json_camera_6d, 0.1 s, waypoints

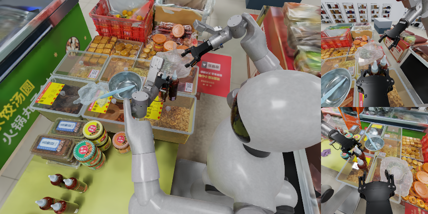R 127 -235 861, -80 42 43, -16 -83 53, 71. L 17 -139 822, 36 -52 77, 92 32 -21, 28. Camera 992, 1 -55 -84
{"right": {"position": [0.127, -0.235, 0.861], "rotation": [-0.578, -0.353, -0.736, -0.162, -0.834, 0.527], "gripper": 0.071}, "left": {"position": [0.017, -0.139, 0.822], "rotation": [0.136, -0.789, -0.599, 0.923, 0.320, -0.213], "gripper": 0.028}}

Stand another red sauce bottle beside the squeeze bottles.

{"right": {"position": [0.127, -0.235, 0.861], "rotation": [-0.578, -0.353, -0.736, -0.162, -0.834, 0.527], "gripper": 0.071}, "left": {"position": [0.005, -0.141, 0.783], "rotation": [0.137, -0.777, -0.614, 0.923, 0.325, -0.205], "gripper": 0.015}}
